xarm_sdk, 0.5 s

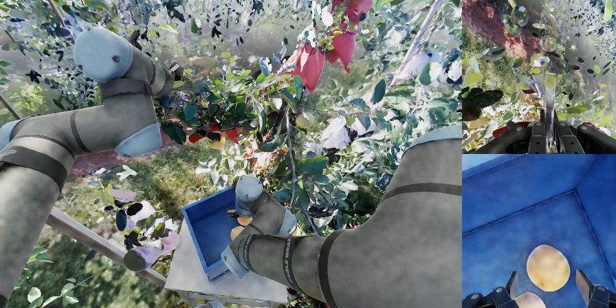R 435 42 970, 17 4 -98, 21 -98 0, 77. L 589 265 1457, 78 3 -62, 52 -59 62, 10. Camera 66 30 1755, 67 10 -73, 11 -99 -4
right.set_servo_cartesian([435.5, 42.4, 969.9, 180.0, -10.1, 12.0])
right.set_gripper_position(748)
left.set_servo_cartesian([589.1, 265.1, 1457.5, 135.0, -28.5, 66.7])
left.set_gripper_position(100)

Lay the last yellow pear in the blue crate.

right.set_servo_cartesian([492.8, 105.9, 1115.3, 187.3, -34.9, 23.8])
right.set_gripper_position(751)
left.set_servo_cartesian([589.0, 265.1, 1457.3, 134.9, -28.5, 66.7])
left.set_gripper_position(1)
